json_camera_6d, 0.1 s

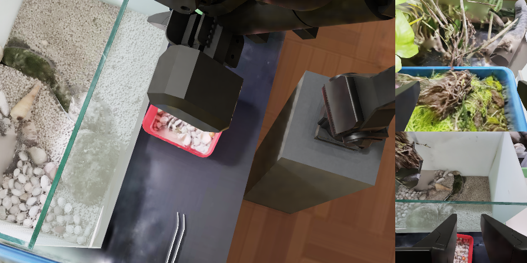R -26 -100 423, -66 -6 75, 30 -93 19, 20. L -263 252 420, -75 -11 65, 31 -93 19, 86. Camera 762, 0 -21 -98
{"right": {"position": [-0.026, -0.100, 0.423], "rotation": [-0.685, -0.355, -0.636, 0.304, -0.933, 0.193], "gripper": 0.020}, "left": {"position": [-0.263, 0.252, 0.420], "rotation": [-0.585, -0.341, -0.736, 0.306, -0.933, 0.190], "gripper": 0.086}}

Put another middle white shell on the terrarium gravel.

{"right": {"position": [-0.027, -0.098, 0.426], "rotation": [-0.689, -0.354, -0.633, 0.302, -0.933, 0.194], "gripper": 0.020}, "left": {"position": [-0.263, 0.252, 0.420], "rotation": [-0.584, -0.341, -0.736, 0.306, -0.933, 0.190], "gripper": 0.086}}
